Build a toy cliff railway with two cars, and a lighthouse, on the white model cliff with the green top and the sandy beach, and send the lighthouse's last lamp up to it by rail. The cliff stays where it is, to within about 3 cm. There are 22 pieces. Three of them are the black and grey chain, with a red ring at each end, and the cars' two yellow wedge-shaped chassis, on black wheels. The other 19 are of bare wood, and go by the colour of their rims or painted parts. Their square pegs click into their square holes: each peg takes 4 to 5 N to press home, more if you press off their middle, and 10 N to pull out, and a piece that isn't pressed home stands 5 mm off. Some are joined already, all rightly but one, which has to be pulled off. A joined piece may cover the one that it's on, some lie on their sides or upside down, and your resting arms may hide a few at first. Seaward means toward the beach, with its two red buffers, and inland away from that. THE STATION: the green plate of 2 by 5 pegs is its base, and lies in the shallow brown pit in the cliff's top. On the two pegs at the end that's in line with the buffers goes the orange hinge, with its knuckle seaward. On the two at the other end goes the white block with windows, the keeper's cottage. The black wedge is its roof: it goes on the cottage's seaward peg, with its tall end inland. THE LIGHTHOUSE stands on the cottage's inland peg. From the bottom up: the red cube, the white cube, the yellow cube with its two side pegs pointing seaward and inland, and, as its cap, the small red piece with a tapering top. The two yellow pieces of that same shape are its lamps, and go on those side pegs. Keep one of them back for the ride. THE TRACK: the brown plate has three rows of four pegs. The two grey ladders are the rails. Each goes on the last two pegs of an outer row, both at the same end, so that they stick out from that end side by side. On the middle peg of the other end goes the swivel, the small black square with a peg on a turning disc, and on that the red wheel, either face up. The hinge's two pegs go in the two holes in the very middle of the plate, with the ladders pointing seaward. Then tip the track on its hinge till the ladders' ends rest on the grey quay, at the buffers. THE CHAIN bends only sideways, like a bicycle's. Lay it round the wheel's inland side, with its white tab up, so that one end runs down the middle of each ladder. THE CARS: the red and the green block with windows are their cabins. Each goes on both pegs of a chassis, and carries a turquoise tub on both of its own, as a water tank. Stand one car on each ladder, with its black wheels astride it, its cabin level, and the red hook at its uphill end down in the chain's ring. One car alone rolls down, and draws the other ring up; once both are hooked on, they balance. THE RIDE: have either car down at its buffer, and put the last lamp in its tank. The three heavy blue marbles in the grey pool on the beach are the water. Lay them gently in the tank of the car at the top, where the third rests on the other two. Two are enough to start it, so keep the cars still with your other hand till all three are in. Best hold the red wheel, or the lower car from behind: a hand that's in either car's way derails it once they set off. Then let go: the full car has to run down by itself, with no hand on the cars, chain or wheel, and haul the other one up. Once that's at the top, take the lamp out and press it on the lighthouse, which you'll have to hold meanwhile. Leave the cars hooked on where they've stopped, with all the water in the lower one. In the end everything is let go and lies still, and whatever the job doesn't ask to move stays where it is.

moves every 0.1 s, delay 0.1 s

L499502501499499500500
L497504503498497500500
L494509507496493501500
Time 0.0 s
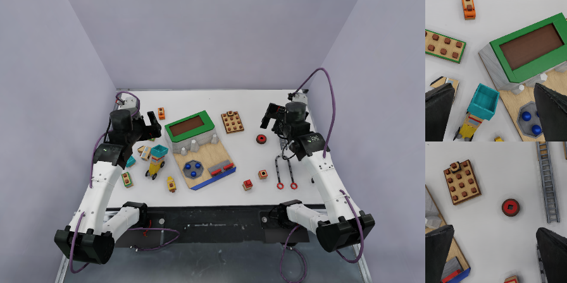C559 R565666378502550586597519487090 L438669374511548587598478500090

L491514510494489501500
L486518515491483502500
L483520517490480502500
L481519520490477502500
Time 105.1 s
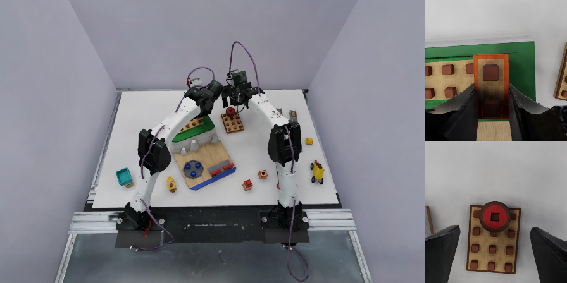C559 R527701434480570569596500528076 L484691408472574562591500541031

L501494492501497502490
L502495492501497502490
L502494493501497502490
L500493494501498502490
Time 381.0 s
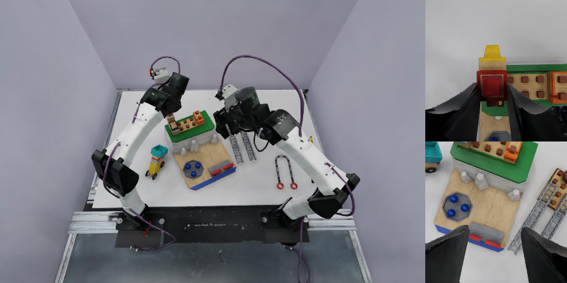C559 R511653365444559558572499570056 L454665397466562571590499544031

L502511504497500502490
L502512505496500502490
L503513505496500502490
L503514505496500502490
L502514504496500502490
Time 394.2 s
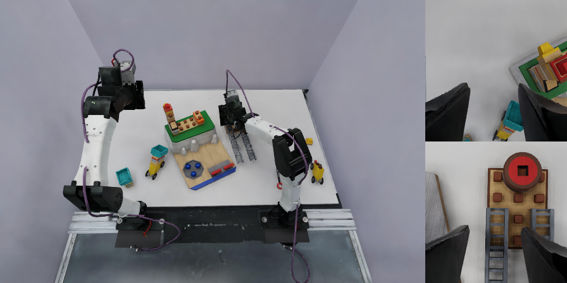C559 R523712416484564575598499522056 L428652392502560580600499498056

R500519509502500501500
R500520507
R500521505
R500517501
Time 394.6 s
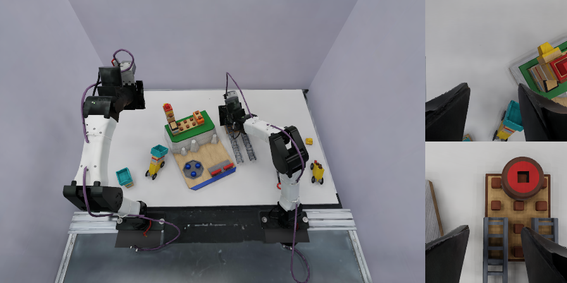C559 R522715419484562577598500521056 L428652392502560580600499498056

R500516499
R501517497
R501518496
R502518495
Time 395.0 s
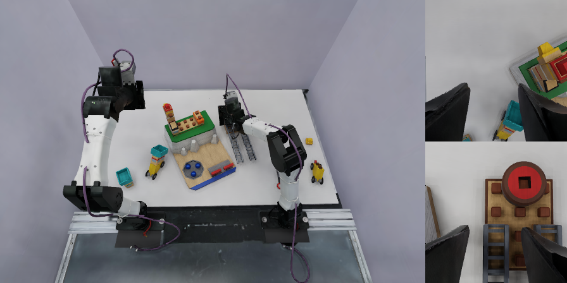C559 R522717421483561578598500521056 L428652392502560580600499498056

R503520494
R503521494
R503520493498499498500
R503520493497499498500
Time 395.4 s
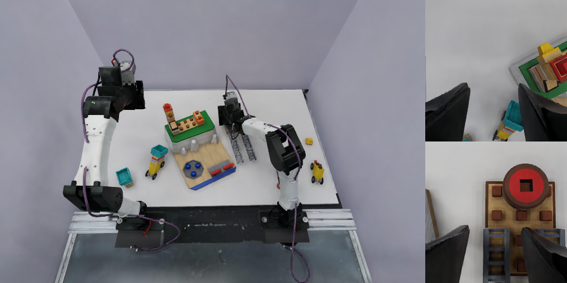C559 R521719422483560578598501520056 L428652392502560580600499498056

R503519492497499498500
R503516492497499498500
R503515492498499498500
R503514492
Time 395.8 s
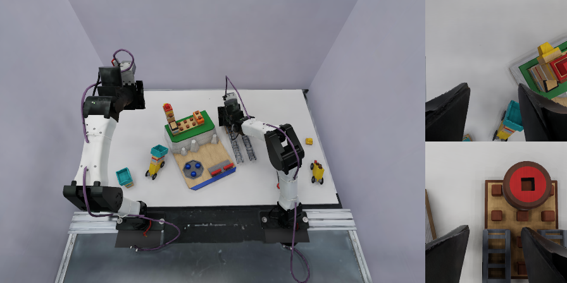C559 R521721422483560578598500520056 L428652392502560580600499498056

R503514492498499498500
R504514491497499498500
R504515491497499498500
R504515490497499498500
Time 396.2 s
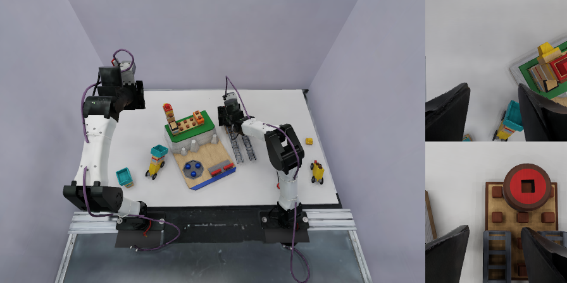C559 R521720423483559579598501520056 L428652392502560580600499498056

R504515490497499498500
R504515490497499498500
R504515491497499498500
R504514491497499498500
R503512492497499498500
R502509494
R502509494
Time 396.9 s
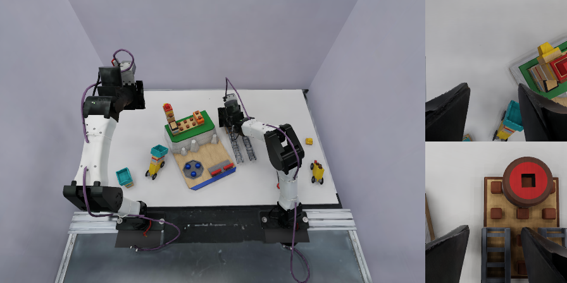C559 R522722422484560578598500520056 L428652392502560580600499498056

R502509494
R502509494
R502509494
R502508495
R501505496
R500503498
R500503498
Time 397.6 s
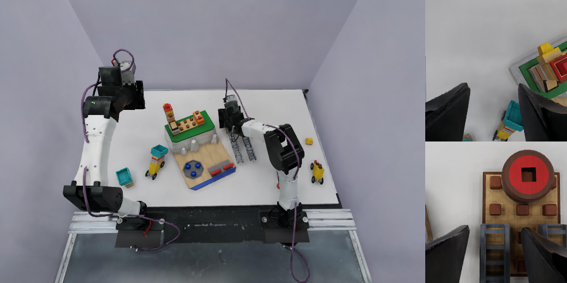C559 R522723421484561577598500520056 L428652392502560580600499498056

R500502498
R500503498
R500503498
R500503498
R500504497
R501505496
R501505496
R501505496
R501504496
R501504496
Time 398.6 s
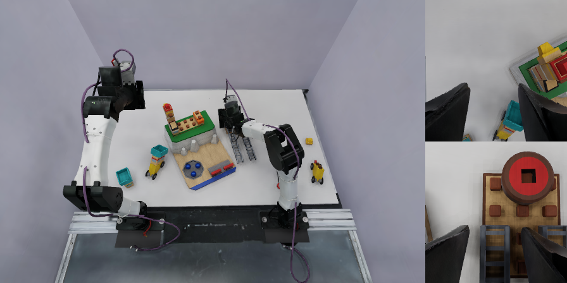C559 R522723421484560578598500520056 L428652392502560580600499498056

R501504496
R501504496
R501504496
R501504496
R501504496
R501504496
R501504496
R501504496
R501503496
R501503497
R501503497
R501503497
R501503497
R501503497
R501503497
R501503497
R501503497
R501503497
R501502498
R501502498
R501502498
R501502498
R501502498
R501502498
R501502498
R501503497
R501503496498499499500
R501503496
R501504496
R501503496
R501503497
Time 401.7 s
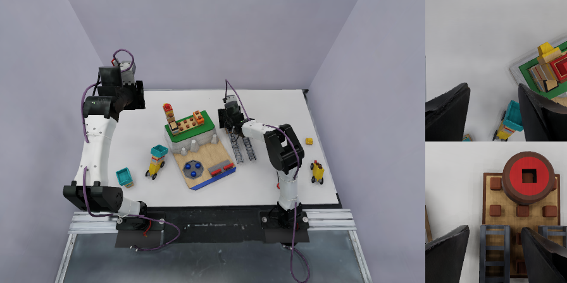C559 R522723421483561578598499521056 L428652392502560580600499498056

R501503497
R501503497
R501503497
R501503497
R501504495
R501505494497500499500
R501505495
R501505495
R501504496
R501503497498500500500
R501503497
R501503497
R500503497
R501503497
R501503497
R500503497
R501503497
R501503497
R500503497498500500462
R501503497498500500462
R498503496498500501472
R498502498499500501488
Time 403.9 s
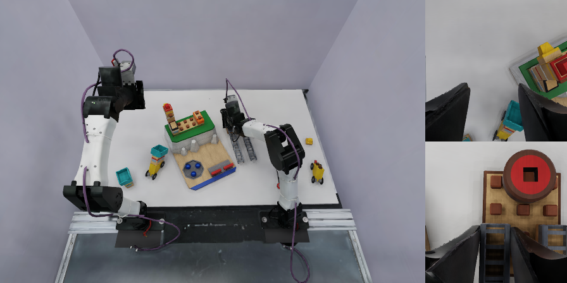C559 R523723421484561577598499521031 L428652392502560580600499498056

R497502498499500501488
R498502498499500501488
R497499498
R497496498
R497487498
R497478498
R497465498
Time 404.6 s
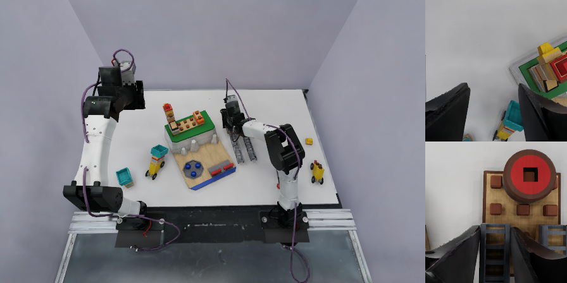C559 R524723420484562577598499521031 L428652392502560580600499498056

R495451500
R492435500504499502490
R488420501507499503490
R486422507511500505490
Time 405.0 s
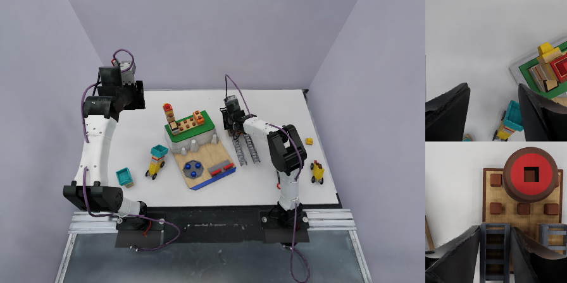C559 R526722415488572568598496522031 L428652392502560580600499498056

R482426516516500508490
R480433522519500509490
R476421516519499509490
R476423517519500510490
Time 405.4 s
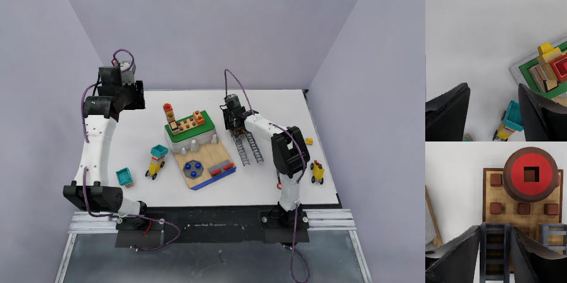C559 R527718411489576564597495523031 L428652392502560580600499498056

R476422520520500510490
R478425525522500511490
R481433527522501511490
R477418519521500510490
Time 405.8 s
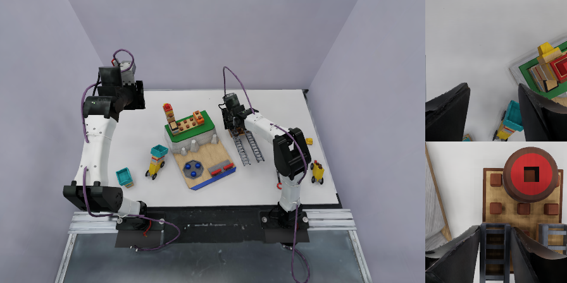C559 R525714409489577563597495524031 L428652392502560580600499498056

R477419519521500510490
R477420520521501511490
R479425524522501511490
R483434525521502511490
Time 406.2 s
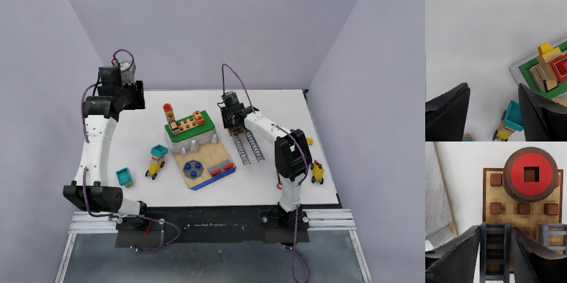C559 R524709407488577563597495525031 L428652392502560580600499498056

R479419516521501510490
R478419517521501510490
R478419518522501510490
R480425522523502511490
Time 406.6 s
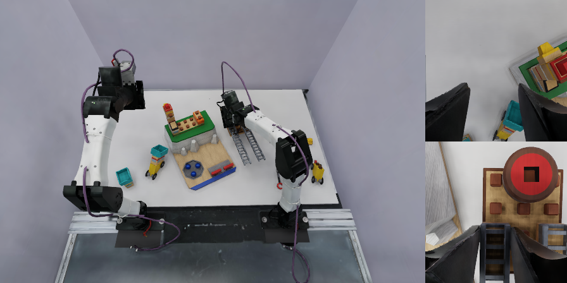C559 R523706405487577562596495526031 L428652392502560580600499498056

R480414514521502511490
R481419515520502510490
R480421516521502510490
R482429519522502511490
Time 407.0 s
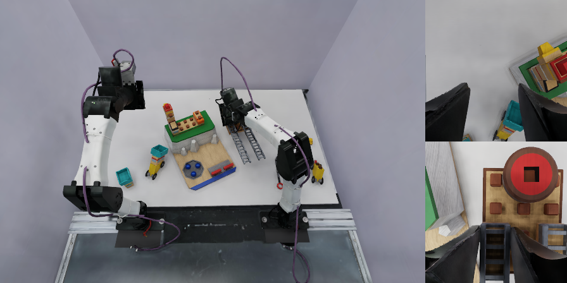C559 R521700404487577563596495527031 L428652392502560580600499498056

R481420510520501510490
R482422512520502510490
R482423514520502510490
R483431517521502511490
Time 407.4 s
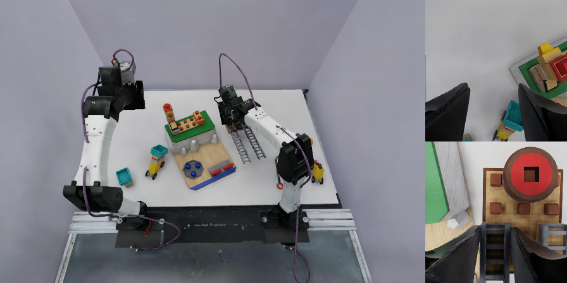C559 R520696403487577562596495527031 L428652392502560580600499498056

R482420509520502510490
R483423510520502510490
R482423512521502511490
R479418508521501511490
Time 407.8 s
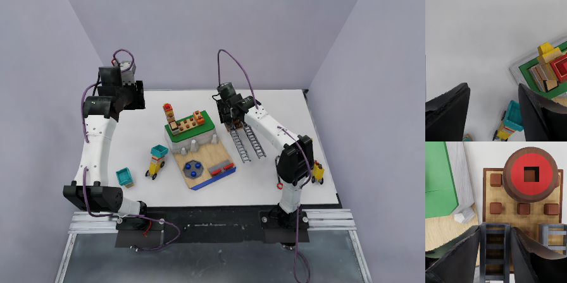C559 R518689401486576563596495528031 L428652392502560580600499498056

R484427509519502511490
R484429512519502511490
R481424508519501511490
R484431508518502510490
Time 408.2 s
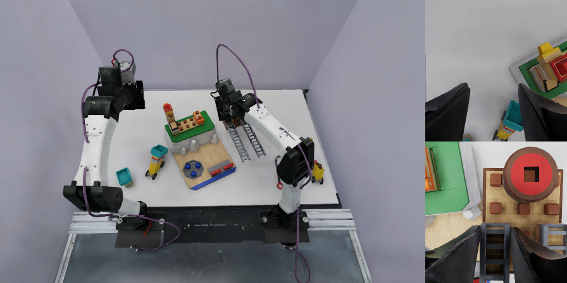C559 R516683399485575564596495529031 L428652392502560580600499498056

R471427506519500511490
R461433505518498511490
R451445505517497510490
R443457509516496510490
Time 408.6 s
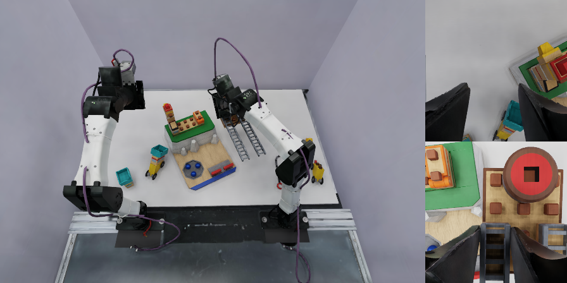C559 R511673396481573566595496532031 L428652392502560580600499498056

R446470511514497509490
R447479515513497509490
R449479518514497510490
R451476520515497511490
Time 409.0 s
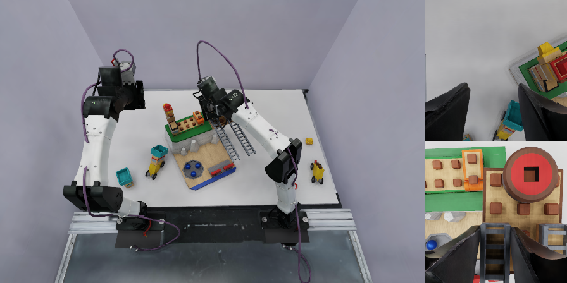C559 R500674394478574564592495538031 L428652392502560580600499498056

R457470520516498512490
R460467522517499514490
R463466522518499514490
R464464524518499515490
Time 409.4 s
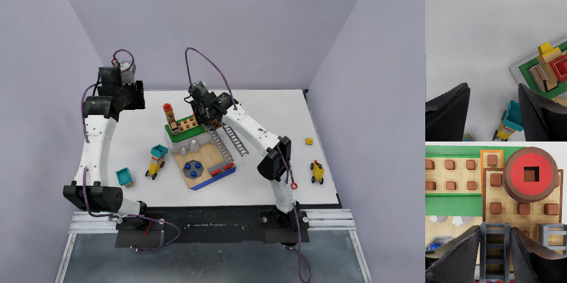C559 R492681394477576561590494542031 L428652392502560580600499498056

R464465524518499515490
R465467523517499514490
R466466522516499514490
R468467520516499513490
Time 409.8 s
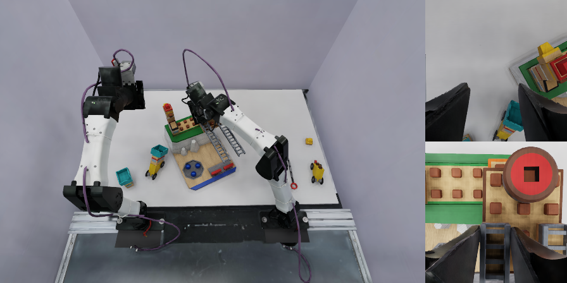C559 R489683395475574562590495543031 L428652392502560580600499498056

R468468520515498513490
R468470519515498513490
R469470519515498512490
R470470518514498512490
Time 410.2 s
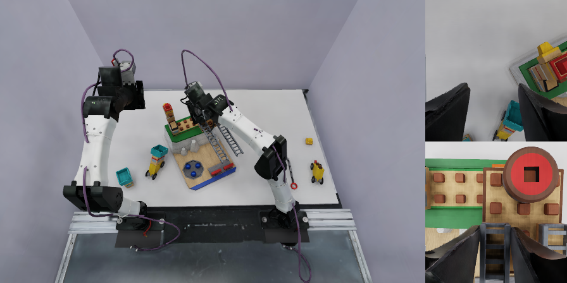C559 R487683396474573563590495543031 L428652392502560580600499498056

R472470517514498512490
R474469515513498511490
R476469514513498511490
R476469514513499511490
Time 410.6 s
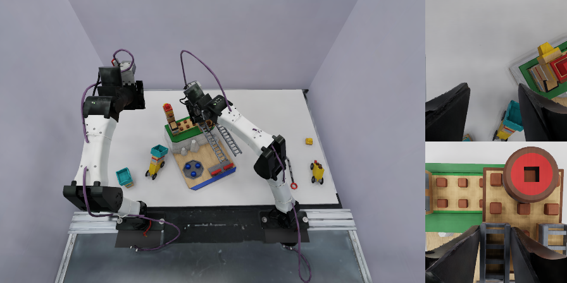C559 R486684397473572564590496543031 L428652392502560580600499498056

R476469514513499511490
R476469514513499511490
R476469514513499511490
R476469514513499511490
R477469514513499511490
R480469515512499510490
R485470516511500510490
R490472516510501509490
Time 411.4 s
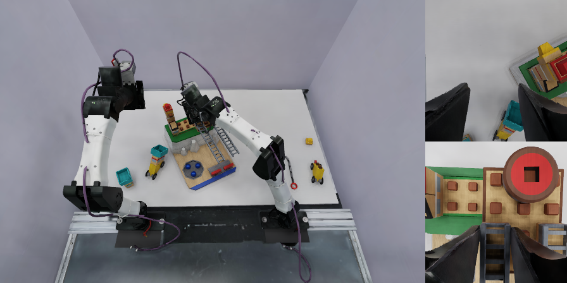C559 R482683397470570565589496545031 L428652392502560580600499498056

R491475515509501508490
R492476514509501508490
R492476514509501508490
R492476514509501508490
R492477514509501507490
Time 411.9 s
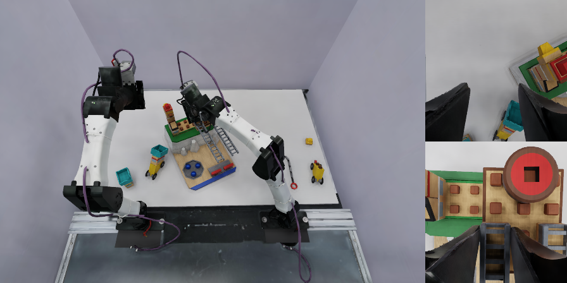C559 R481682397469569565589497546031 L428652392502560580600499498056

R493477514509501507490
R493478513508501507490
R494479512507502507490
R495479512507502507490
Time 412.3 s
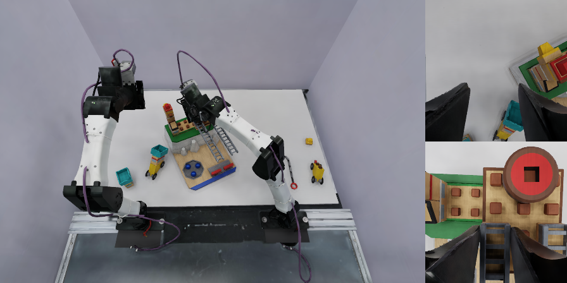C559 R481681398468568566589497546031 L428652392502560580600499498056

R495479511507502507490
R495480511507502506490
R495480512507502506490
R495480511507502506490
R495480511507502506490
R495481511507502506490
R495481511507502506490
R495481511507501506490
R494481511507501506490
R494481511507501506490
R495481511507502506490
R495481511507502506490
R495481511506502506490
R494481511506501506490
R494481511506501507490
R495483510506501506490
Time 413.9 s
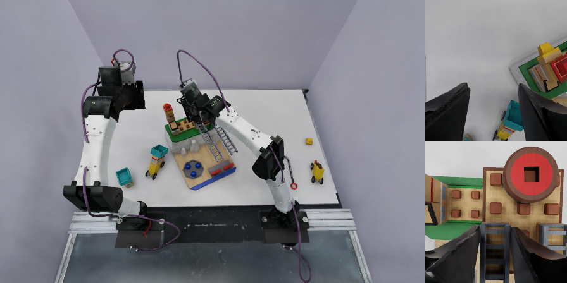C559 R481680398468567567589497546031 L428652392502560580600499498056

R496485509506501506490
R496485509506501506490
R496485509506501506490
R496486509505501505490
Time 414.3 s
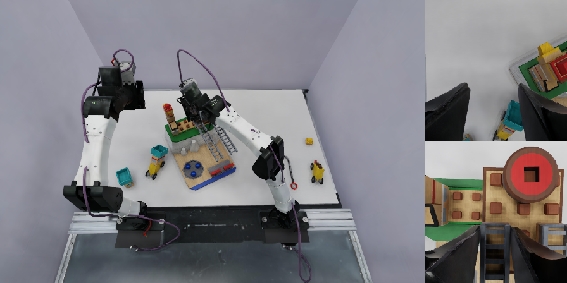C559 R480680399467566568589497546031 L428652392502560580600499498056

R497486508505501505490
R498487507504501504490
R498487507504501504490
R498487507504501504490
R498487507504501504490
R498487507504501504490
R498488507504501504490
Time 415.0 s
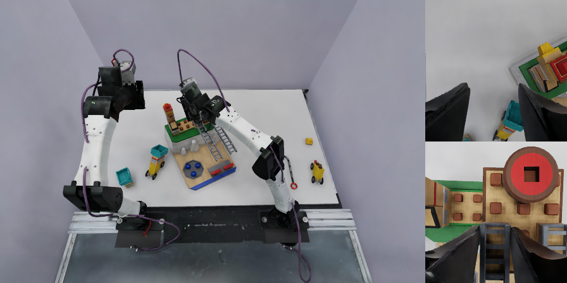C559 R480679399467565568589498546031 L428652392502560580600499498056

R498488506504501504490
R498490504503501503490
R499491503503501502490
R500493502
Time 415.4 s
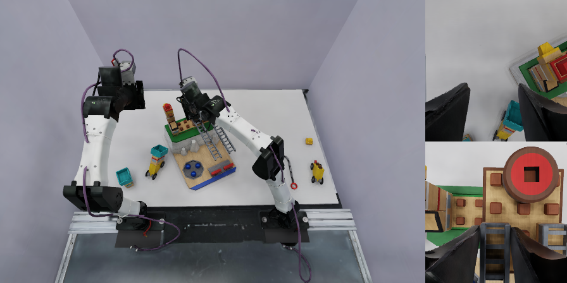C559 R479678400466564569589498546031 L428652392502560580600499498056

R501493502
R501493502
R501494502
R501494501
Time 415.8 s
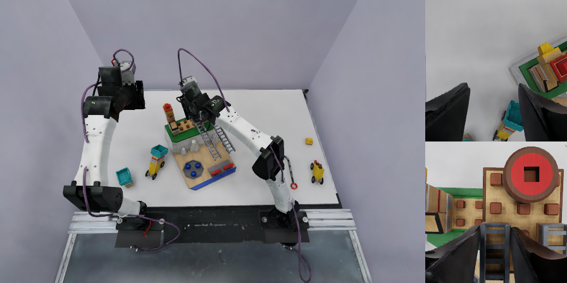C559 R479678400466563570589499545031 L428652392502560580600499498056

R502494501
R502496502
R502498503500501501490
R501502504
R500506504498501500490
R499507504
R499509505497500500490
R500512505496500499490
R501513505496500499490
R501512504496500499490
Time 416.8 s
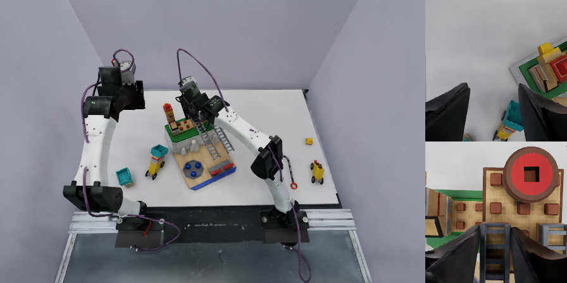C559 R478679401466563570589498545031 L428652392502560580600499498056

R502511503496500499490
R501511502496500500490
R501509502496500500490
R502507501496500500490
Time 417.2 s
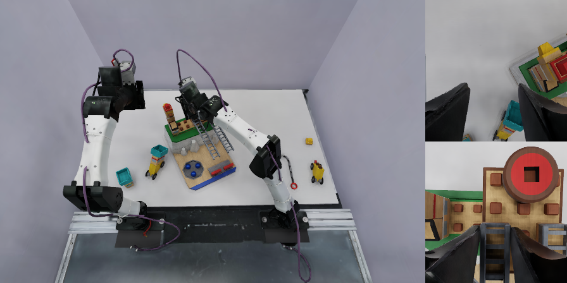C559 R478681402467564569589498545031 L428652392502560580600499498056

R502507501496500500490
R502507500497500500490
R501506500497500500490
R501506500497500500490
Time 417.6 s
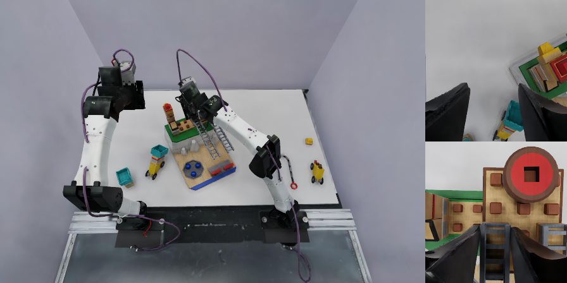C559 R478681402467564569589498545031 L428652392502560580600499498056

R501506500497500500490
R501506500497500500490
R501506500497500500490
R501506500497500500490
R501506500
R502504501
R501502500
hold
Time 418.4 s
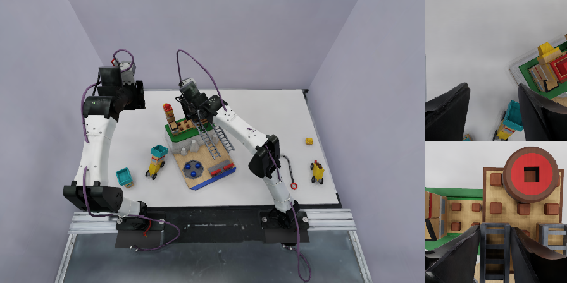C559 R478683402467566568589498545031 L428652392502560580600499498056

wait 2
R499500500
hold
R500503501500500500490
R500506501499500499490
R499509501
R499511502499500498490
R499511502
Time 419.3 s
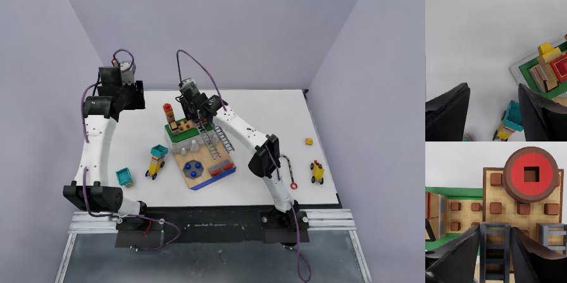C559 R478684402467567567589498545031 L428652392502560580600499499056

R499510501
R499509501499500498490
R499509501
R498510501
